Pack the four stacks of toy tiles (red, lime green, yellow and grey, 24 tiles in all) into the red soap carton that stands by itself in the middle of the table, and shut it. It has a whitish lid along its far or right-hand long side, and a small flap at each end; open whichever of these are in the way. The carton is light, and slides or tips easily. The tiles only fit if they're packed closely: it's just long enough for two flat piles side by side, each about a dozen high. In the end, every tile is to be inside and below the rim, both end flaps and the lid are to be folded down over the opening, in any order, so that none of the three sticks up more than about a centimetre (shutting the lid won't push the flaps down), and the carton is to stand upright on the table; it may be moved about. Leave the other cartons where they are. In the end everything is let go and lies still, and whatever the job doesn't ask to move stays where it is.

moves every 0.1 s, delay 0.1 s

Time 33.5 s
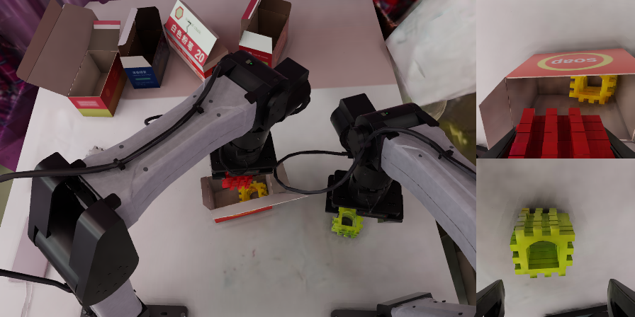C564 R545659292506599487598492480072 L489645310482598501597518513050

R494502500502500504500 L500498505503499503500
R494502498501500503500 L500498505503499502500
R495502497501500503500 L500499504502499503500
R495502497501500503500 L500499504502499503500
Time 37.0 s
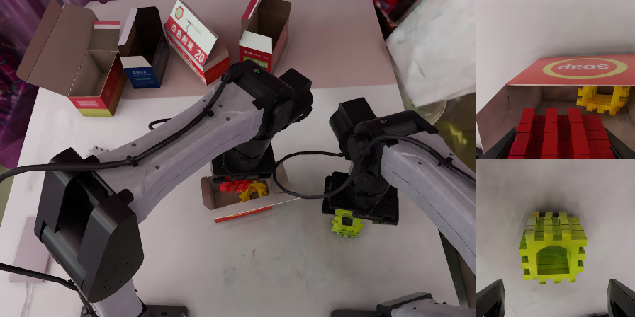C564 R544663292502599490598496479072 L486651309475597500596525513050

R498542504509501502500 L492533501
R498530507508501502500 L494531503
R498519510508501502500 L494529504
R498510512507500502500 L493526502
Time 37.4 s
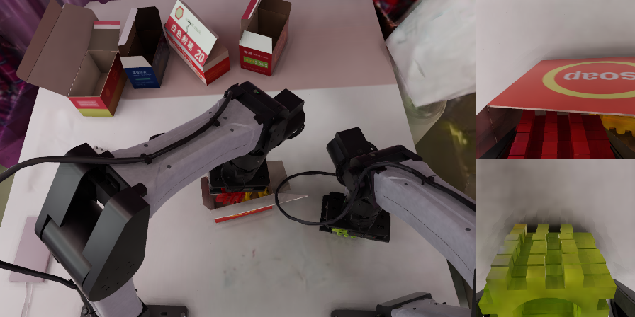C564 R544675290501600494598498479072 L484660308473596499596527511050

R499509507505500501500 L491524500500501499500
R500507504503500500495 L492518499
R500504503502501500495 L494510501499501500500
R500504502501500500492 L495505502499501500514
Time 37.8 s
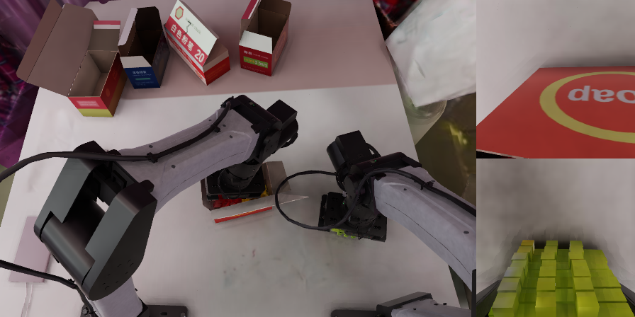C564 R543676291499600498598500479068 L483665308473596499596527511050

R501504502501500500492 L494504501
R501504502500500500492 L493504500499500500496
R501504501500500500492 L493504500499500500492
R501504501500501499492 L493504499499500501495
